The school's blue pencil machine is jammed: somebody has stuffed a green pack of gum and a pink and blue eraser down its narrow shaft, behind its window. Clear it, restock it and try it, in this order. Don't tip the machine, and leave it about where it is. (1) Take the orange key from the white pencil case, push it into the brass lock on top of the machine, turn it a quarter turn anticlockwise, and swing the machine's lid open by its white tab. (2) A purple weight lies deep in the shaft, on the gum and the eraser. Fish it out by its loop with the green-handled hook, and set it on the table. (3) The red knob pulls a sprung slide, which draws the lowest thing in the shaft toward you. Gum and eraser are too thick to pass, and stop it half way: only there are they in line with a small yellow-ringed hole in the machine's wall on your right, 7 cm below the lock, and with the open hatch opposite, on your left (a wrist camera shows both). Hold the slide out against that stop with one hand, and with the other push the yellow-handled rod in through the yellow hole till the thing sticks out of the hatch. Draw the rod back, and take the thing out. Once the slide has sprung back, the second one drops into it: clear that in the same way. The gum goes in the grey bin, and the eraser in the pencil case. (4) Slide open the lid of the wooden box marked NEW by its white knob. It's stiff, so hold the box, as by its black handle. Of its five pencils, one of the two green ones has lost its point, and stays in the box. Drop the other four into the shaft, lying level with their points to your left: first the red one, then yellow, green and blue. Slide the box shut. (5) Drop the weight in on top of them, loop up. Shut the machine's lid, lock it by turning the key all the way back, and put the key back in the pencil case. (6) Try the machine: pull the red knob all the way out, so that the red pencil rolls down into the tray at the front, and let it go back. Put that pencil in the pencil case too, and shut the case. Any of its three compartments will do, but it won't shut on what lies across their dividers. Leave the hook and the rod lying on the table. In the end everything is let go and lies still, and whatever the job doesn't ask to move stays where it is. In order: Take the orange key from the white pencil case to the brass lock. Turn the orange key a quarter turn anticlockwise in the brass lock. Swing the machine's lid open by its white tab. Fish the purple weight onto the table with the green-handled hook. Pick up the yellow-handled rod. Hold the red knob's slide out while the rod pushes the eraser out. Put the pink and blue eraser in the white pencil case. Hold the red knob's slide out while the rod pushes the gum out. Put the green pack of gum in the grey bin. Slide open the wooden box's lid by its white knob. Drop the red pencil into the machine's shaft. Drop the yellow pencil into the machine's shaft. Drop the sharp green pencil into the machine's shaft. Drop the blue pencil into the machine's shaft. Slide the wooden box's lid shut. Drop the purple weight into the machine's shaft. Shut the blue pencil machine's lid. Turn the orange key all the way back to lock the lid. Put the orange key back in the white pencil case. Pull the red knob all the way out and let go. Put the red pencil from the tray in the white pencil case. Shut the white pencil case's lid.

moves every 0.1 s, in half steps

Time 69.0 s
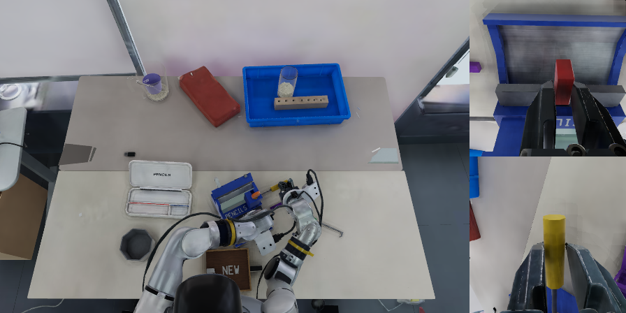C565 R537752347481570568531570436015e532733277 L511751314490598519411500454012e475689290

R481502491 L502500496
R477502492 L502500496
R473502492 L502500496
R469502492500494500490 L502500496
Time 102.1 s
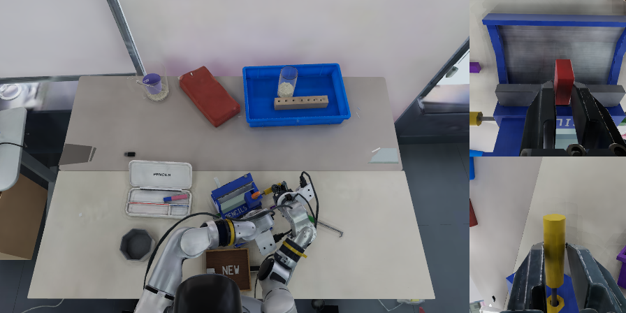C565 R532752344476571567532571437016e528734276 L511751314490598519412500453012e475691290

R508500505
R515500509
R527502516
R533504519
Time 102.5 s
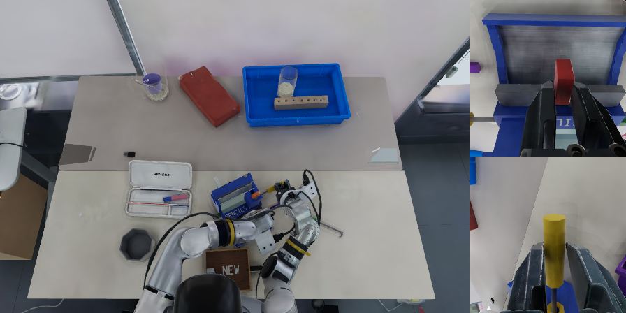C565 R535752346477571567533570437016e531732278 L511751314490598519412500453012e475691290

R539502521
R539504521
R541504521
R541504519
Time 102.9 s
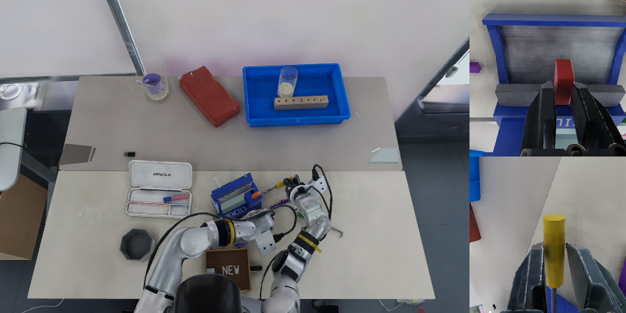C565 R542751350477571567533570437016e537728281 L511751314490598519411500453012e475691290

R521506512
R521506512
R521502514
R529500514
